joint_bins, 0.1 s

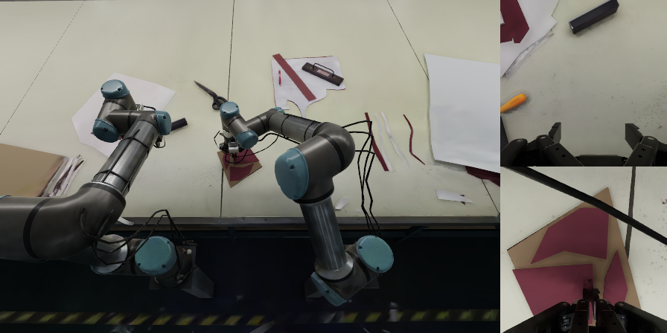R joints 122 -52 85 -123 -90 27, 515 125 29, 0 0 -100, -9 100 0, 7. L joints 88 -95 114 -109 -90 178, 439 470 206, 0 0 -100, 1 -100 0, 88. Camera -196 38 1083, 52 1 -85, 0 -100 -1

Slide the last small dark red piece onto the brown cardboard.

128 128 128 128 128 128 0 128 128 128 128 128 128 254
